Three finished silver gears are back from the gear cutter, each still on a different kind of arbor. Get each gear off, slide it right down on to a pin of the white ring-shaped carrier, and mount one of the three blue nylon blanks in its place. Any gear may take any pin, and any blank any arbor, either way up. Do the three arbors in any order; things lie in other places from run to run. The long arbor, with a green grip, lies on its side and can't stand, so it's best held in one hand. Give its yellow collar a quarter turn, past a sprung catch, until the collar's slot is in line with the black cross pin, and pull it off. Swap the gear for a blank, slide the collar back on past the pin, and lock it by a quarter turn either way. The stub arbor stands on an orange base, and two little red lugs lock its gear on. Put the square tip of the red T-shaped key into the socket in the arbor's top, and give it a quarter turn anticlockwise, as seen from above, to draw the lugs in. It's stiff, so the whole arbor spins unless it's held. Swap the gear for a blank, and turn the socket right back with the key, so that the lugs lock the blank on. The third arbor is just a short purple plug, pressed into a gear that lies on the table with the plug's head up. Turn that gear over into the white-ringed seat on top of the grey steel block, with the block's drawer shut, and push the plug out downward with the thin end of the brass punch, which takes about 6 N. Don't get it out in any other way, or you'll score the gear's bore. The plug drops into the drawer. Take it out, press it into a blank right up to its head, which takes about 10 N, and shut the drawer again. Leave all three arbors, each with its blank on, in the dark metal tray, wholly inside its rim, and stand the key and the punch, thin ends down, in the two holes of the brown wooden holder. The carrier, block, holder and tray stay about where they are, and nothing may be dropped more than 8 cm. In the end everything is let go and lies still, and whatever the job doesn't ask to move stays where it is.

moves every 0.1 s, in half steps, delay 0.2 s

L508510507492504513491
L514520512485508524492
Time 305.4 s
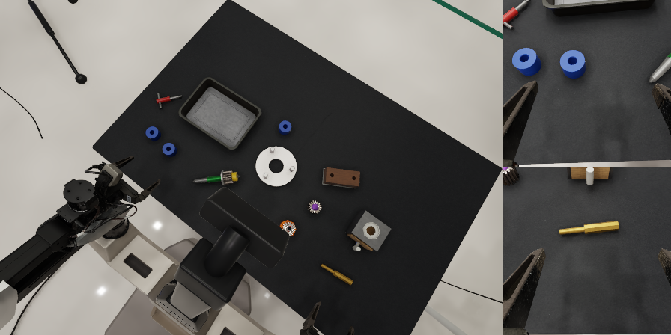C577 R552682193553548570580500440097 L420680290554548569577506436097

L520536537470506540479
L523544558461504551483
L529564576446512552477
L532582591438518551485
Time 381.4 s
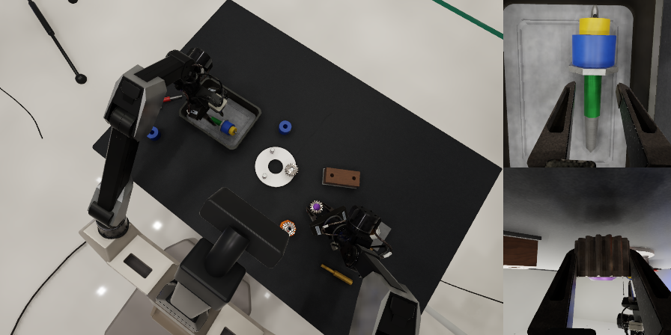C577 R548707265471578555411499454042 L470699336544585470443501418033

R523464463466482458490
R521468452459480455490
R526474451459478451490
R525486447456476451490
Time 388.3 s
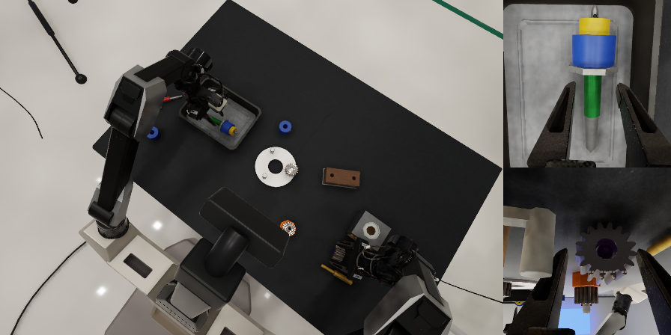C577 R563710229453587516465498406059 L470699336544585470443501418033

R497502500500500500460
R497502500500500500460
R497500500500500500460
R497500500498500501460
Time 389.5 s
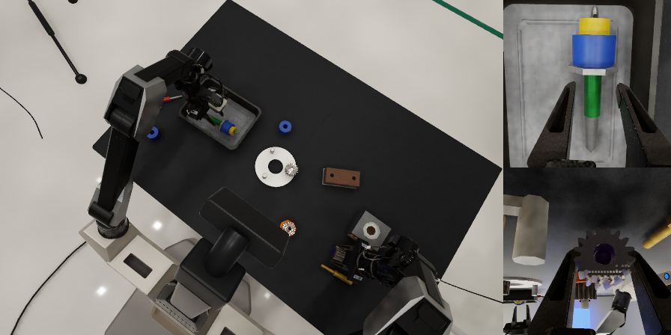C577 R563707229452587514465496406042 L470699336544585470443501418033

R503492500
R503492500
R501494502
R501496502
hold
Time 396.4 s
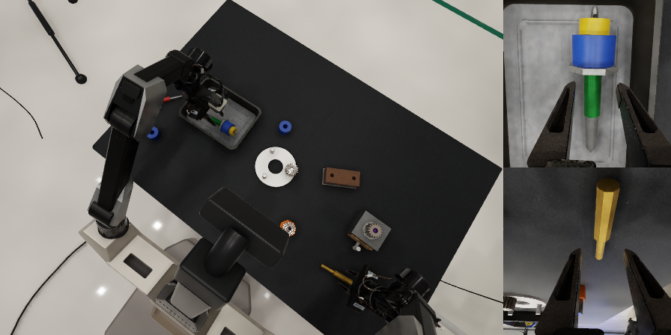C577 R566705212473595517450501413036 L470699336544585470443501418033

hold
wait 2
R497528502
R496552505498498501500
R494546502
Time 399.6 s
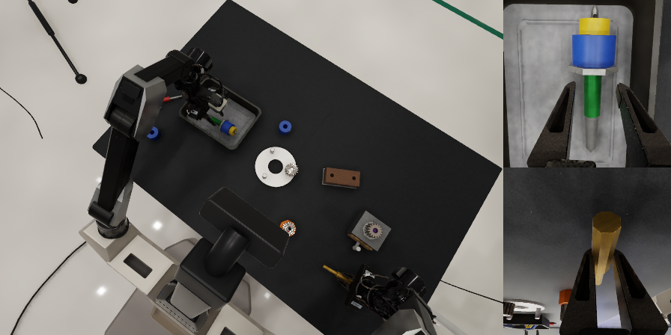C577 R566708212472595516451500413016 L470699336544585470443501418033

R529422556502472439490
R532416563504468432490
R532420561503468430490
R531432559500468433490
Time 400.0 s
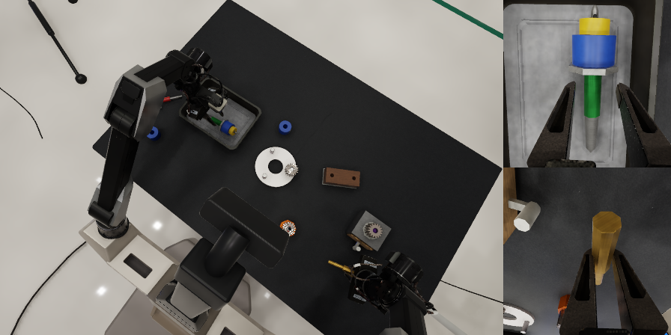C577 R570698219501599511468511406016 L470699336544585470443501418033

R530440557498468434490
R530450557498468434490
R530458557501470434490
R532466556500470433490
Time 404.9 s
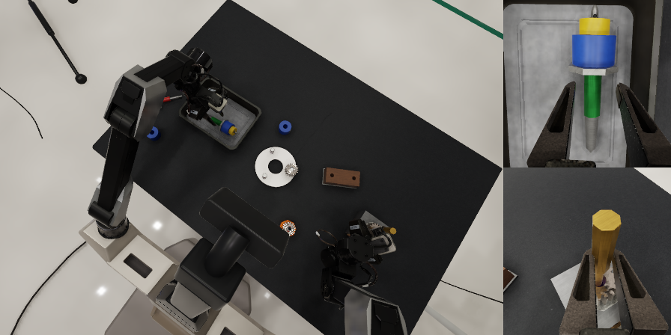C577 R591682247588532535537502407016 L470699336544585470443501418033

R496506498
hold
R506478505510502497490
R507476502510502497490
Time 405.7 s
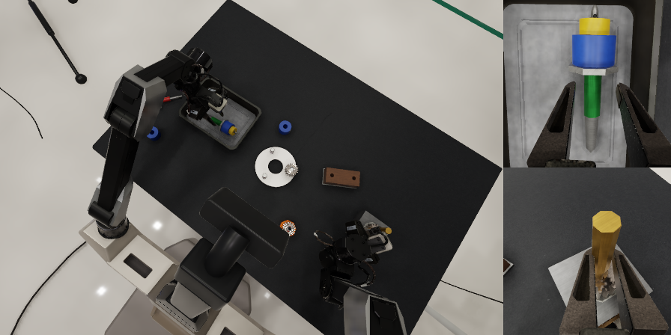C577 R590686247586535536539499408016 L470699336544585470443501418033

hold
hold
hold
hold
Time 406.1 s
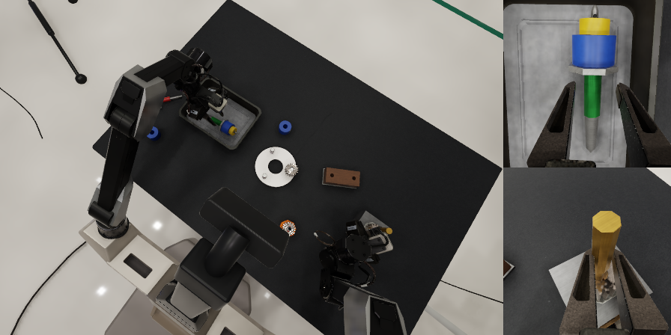C577 R590685247587535536538500408016 L470699336544585470443501418033

R500480503503500500490
R501460504
R502448506
R502446506506500498490
R499462508
R497474512
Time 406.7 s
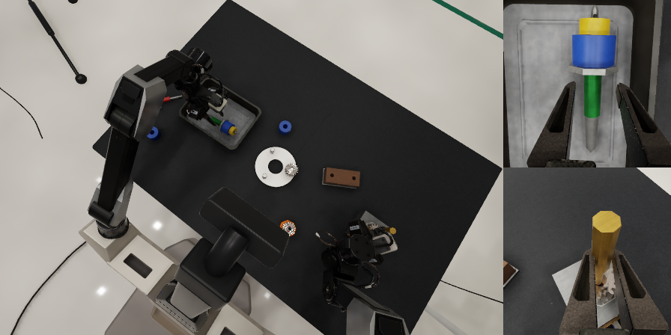C577 R590679247587535536538500408016 L470699336544585470443501418033

R492480536
R488480558
R481488596502498503490
R475504621
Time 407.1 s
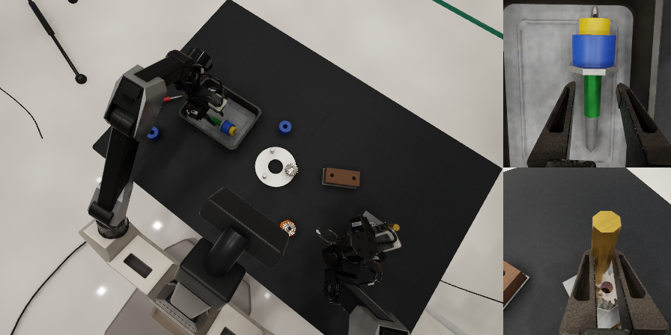C577 R589674251587534536538501407016 L470699336544585470443501418033

R470532634498500501490
R469556633496500501490
R471578611491500502490
R475580591491500502490
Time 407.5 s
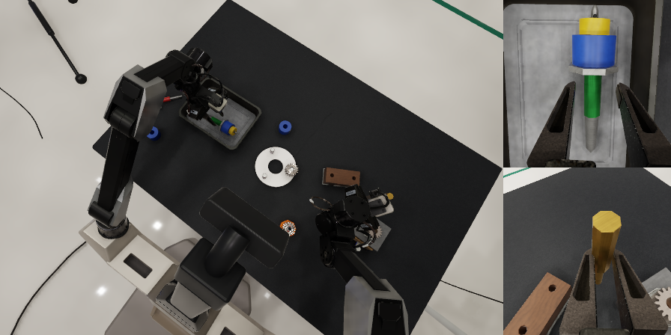C577 R585672272587533536537504407016 L470699336544585470443501418033

R484562556493500500490
R489542536
R495528514
R499520506
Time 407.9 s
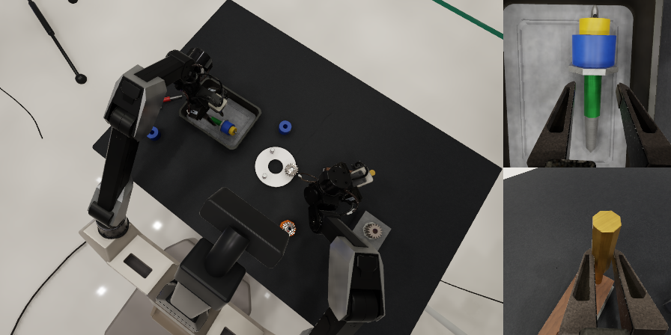C577 R581684286587535535537500407016 L470699336544585470443501418033

R503518500
R503520500
R503516500
R501512502
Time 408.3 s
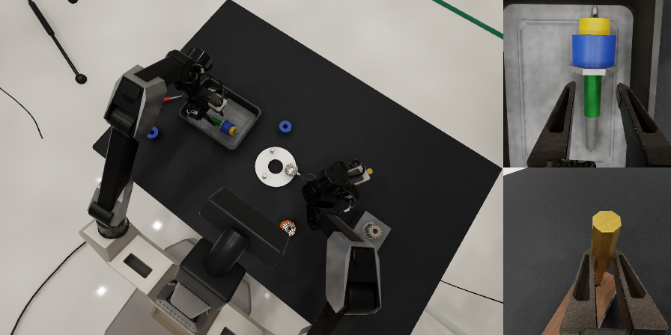C577 R582686287587535534536500407016 L470699336544585470443501418033

R498506501
R498506501
R498506501
R500504500
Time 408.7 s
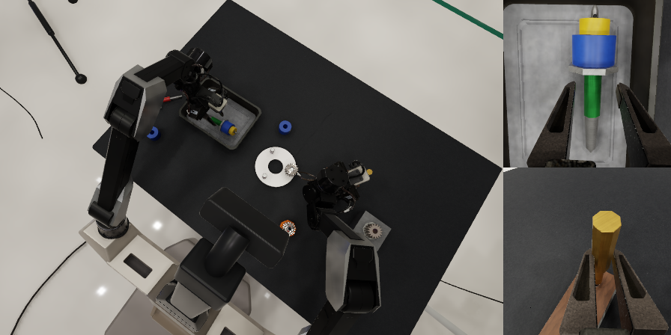C577 R582687287587535534536500407016 L470699336544585470443501418033

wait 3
R502504499503500500490
R502506499
R502508499
R501508502502500499490
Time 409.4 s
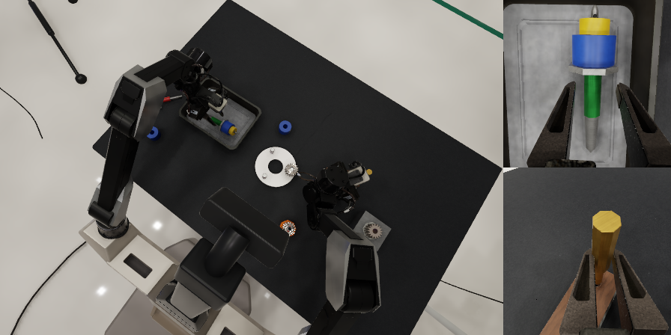C577 R582688287587535535537501407016 L470699336544585470443501418033

R501512502
R500516500
R500512500
R500506500
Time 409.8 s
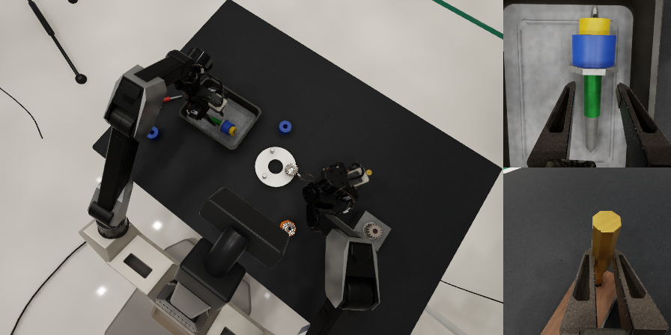C577 R582689288587534535536502407016 L470699336544585470443501418033

hold
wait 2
R500512500
R500526500
R500534500
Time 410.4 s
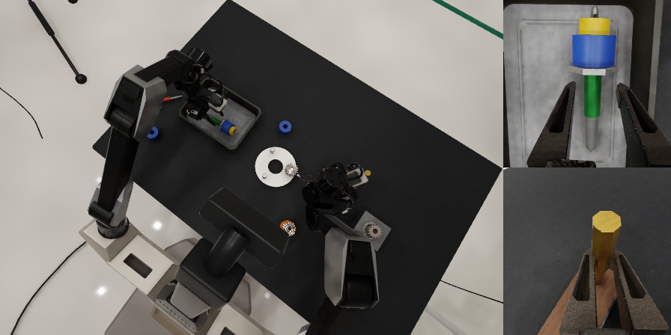C577 R582691288587534535536502407016 L470699336544585470443501418033

R500538500
R498526501
R498514501
R500506500
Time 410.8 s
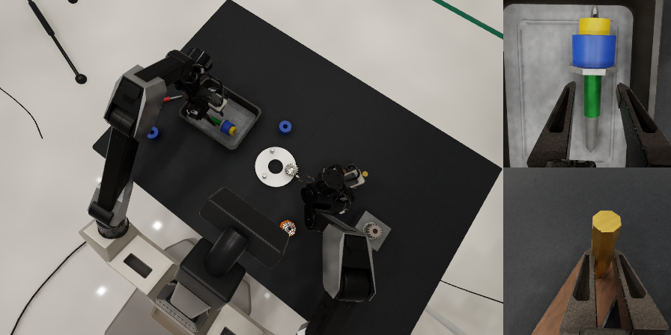C577 R582696288587534535537502407016 L470699336544585470443501418033

hold
hold
hold
R500502500501500502517
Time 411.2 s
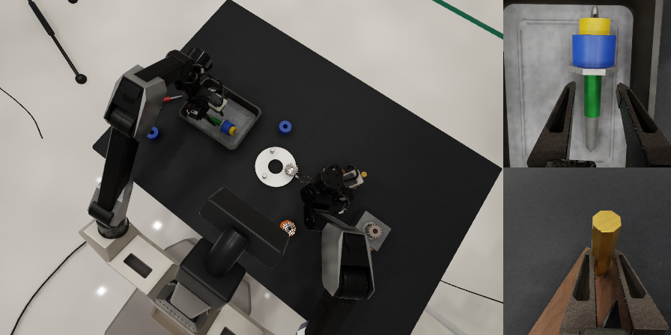C577 R582697288587534535537502407016 L470699336544585470443501418033

R500500500501500502517
R500500500500500500514
hold
hold
hold
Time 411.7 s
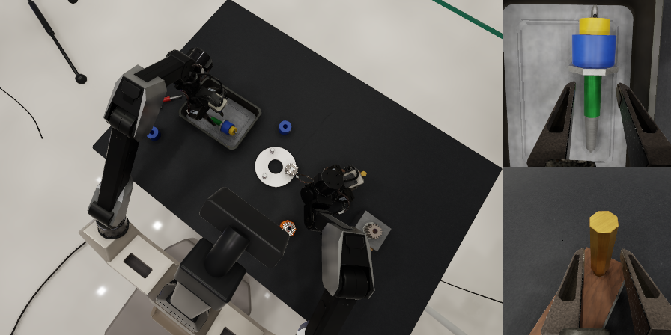C577 R582697288587534535537503407031 L470699336544585470443501418033

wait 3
R477494492
R458488487498498501500
R458486484
R475482483
R496480478500498500510
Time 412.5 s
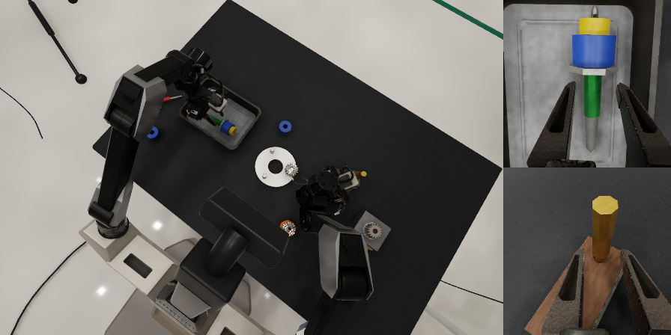C577 R577696287587535536537502407031 L470699336544585470443501418033

R507478475498496501510
R523460451495488506524
R536444428494482509519
R553434396491470514511
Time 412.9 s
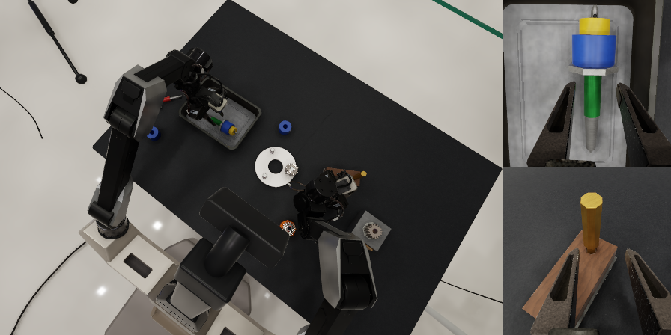C577 R576694282585537538541500409044 L470699336544585470443501418033

R558436380490458520500
R558464367484460522500
R551486368483462520500
R530506403486468515500
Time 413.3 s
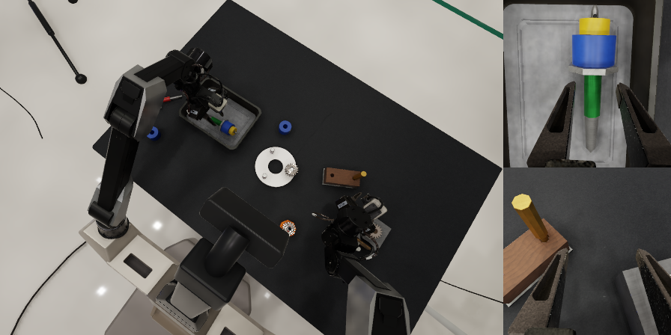C577 R585688264567551554563499423058 L470699336544585470443501418033

R517512433490474510500
R501508472495484506500
R504504485
hold
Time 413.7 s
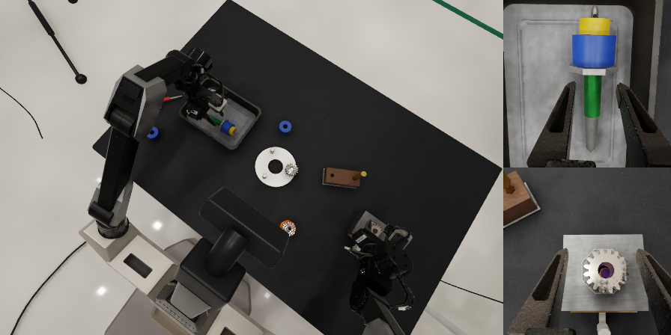C577 R590690248548562562579500439058 L470699336544585470443501418033

hold
hold
R495524496498500501500
R491548494495500504500
R494558495495500504500
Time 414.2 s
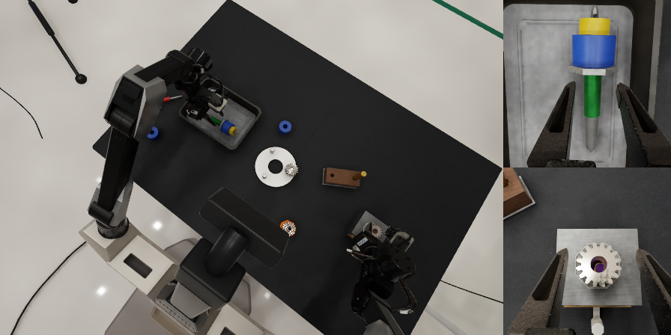C577 R590690247547563562580500439058 L470699336544585470443501418033

R499554498497500500500
R501534502
R499524498
R500510500500500500494
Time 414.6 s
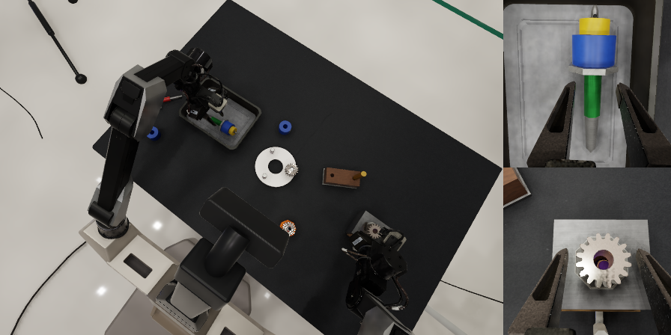C577 R590697247547563562580500440058 L470699336544585470443501418033

R500504500500500500494
R499504498500500500460
R499504498500500500460
R499504498498500501460
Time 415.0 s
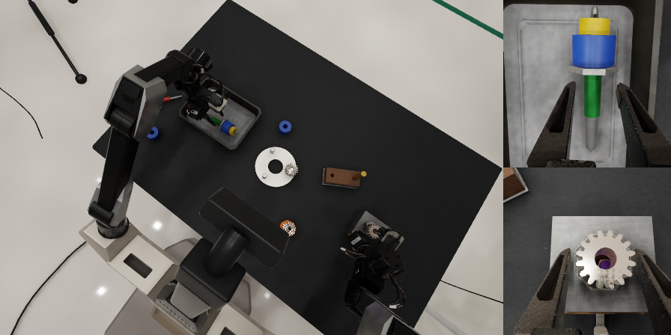C577 R590698247548563562580499439048 L470699336544585470443501418033

R499504498498500501460
R499504498498500501460
R501494502500500500490
R502484503502500499490
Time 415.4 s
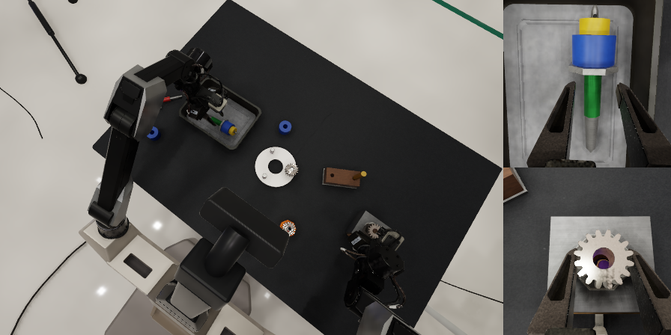C577 R590698247548562562579499439042 L470699336544585470443501418033

R501472502
R500460500
R501462502
R505470506505500496490
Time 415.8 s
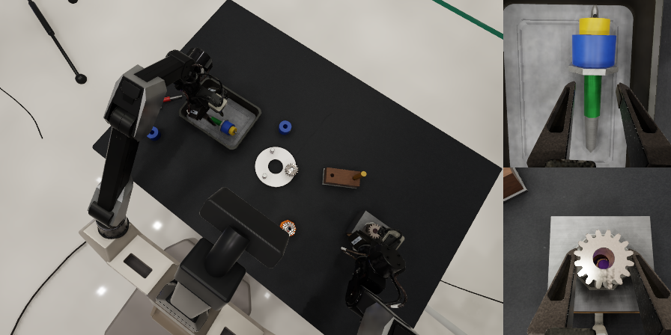C577 R589698247547565560579499439042 L470699336544585470443501418033

R508474511506500495490
R507478510506500495490
R507478510506500495490
R507478510506500495490
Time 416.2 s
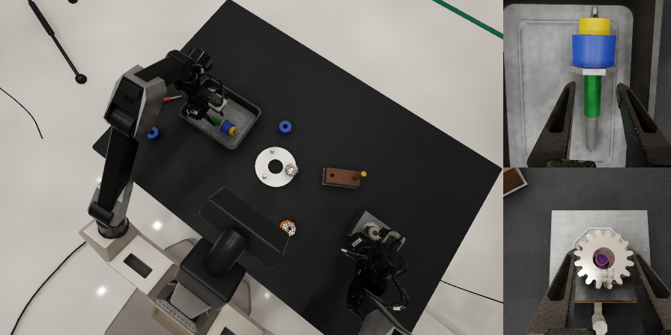C577 R589697246546566559579499439042 L470699336544585470443501418033

R506482508506500495490
R504488505
R500496500
hold
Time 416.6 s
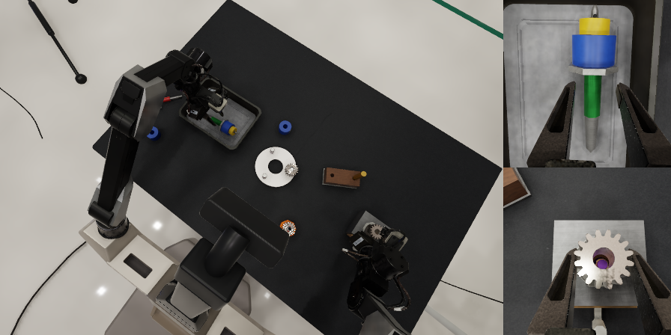C577 R590694247548563561579499439042 L470699336544585470443501418033

hold
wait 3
R476494515501496502490
R453488530502494503490
R417480549502492503490
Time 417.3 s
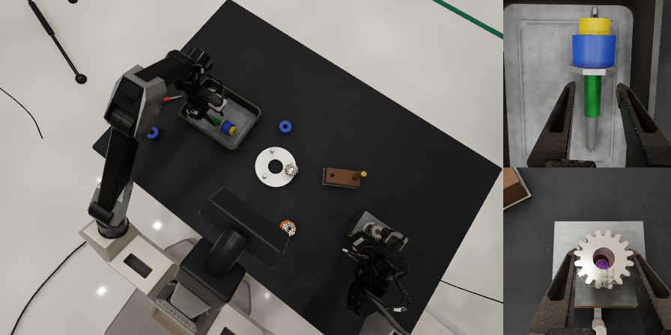C577 R589694247547563561580499440042 L470699336544585470443501418033

R398472563504494502490
R378474573504492502490
R375482570502492503490
R371496571500492503490
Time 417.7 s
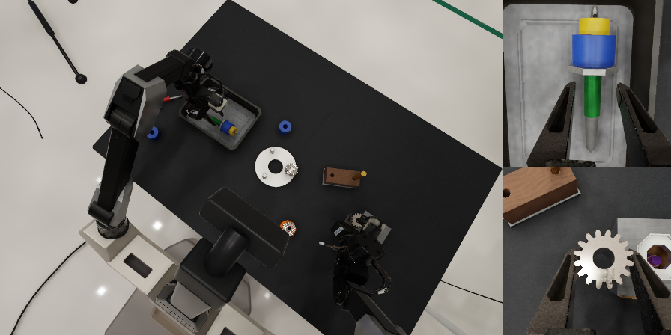C577 R572690257545563564582500443042 L470699336544585470443501418033

R371508571497492502490
R368516573497494502490
R369522572497494502490
R369530572497494500490
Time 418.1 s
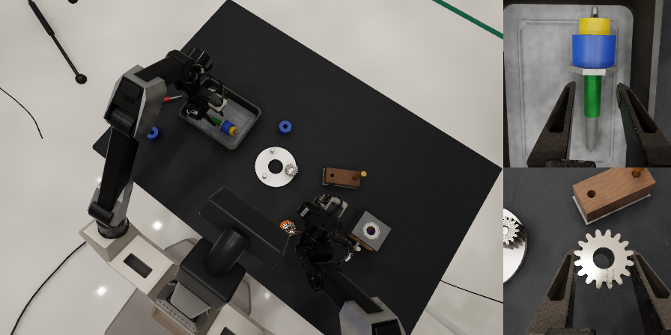C577 R548687270542562566584502445042 L470699336544585470443501418033

R372536570
R376544564
R381550561
R411548544496496498490
